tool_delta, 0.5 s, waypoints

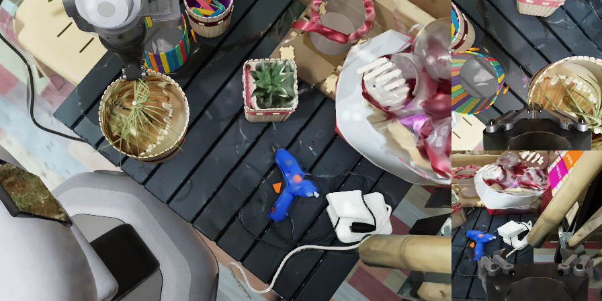R 182 917 -94, 47 62 63, 81 0 -59, 90. L -151 975 320, 1 99 -10, 14 -11 -98, 3. Camera 1115, 0 98 19, 100 0 0

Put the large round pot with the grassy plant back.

L585560518501501500497
